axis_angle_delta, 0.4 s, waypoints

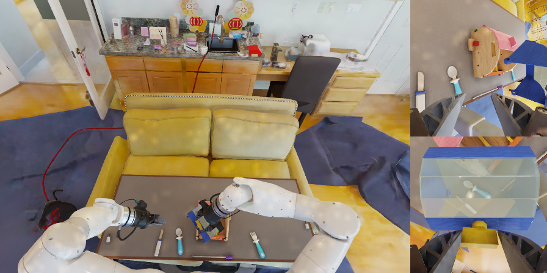R 284 65 488, -12 47 -87, -74 -63 -23, 44. L 307 250 418, 18 -68 -71, -5 -73 68, 35. Camera -59 54 1451, 67 1 -74, 5 -100 3

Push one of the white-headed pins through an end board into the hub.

right position: -3.2 -3.0 -2.3; rotation: -0.38 -0.46 0.80 28.3; gripper: 0.0
left position: -1.4 13.5 -6.4; rotation: 0.81 -0.18 0.55 27.2; gripper: 3.6
